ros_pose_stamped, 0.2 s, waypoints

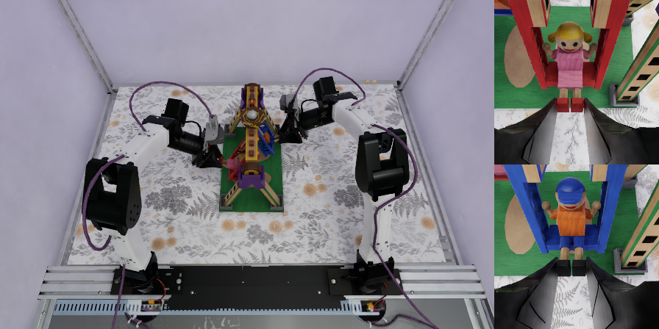R 428 -83 110, -1 89 -46, 100 0 -2, 28. L 334 106 117, -1 -85 -52, -100 2 0, 28. Camera -169 11 944, 51 1 -86, 1 -100 -1
right_pose: {position: {x: 0.4282, y: -0.0833, z: 0.1103}, orientation: {x: -0.608, y: -0.599, z: -0.361, w: 0.375}}
right_gripper: {position: 0.0280}
left_pose: {position: {x: 0.3338, y: 0.1062, z: 0.1171}, orientation: {x: 0.613, y: -0.621, z: 0.342, w: 0.349}}
left_gripper: {position: 0.0278}

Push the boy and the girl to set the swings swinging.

right_pose: {position: {x: 0.4273, y: -0.0850, z: 0.1179}, orientation: {x: -0.614, y: -0.621, z: -0.340, w: 0.349}}
right_gripper: {position: 0.0241}
left_pose: {position: {x: 0.3311, y: 0.1075, z: 0.1224}, orientation: {x: 0.621, y: -0.635, z: 0.319, w: 0.329}}
left_gripper: {position: 0.0233}
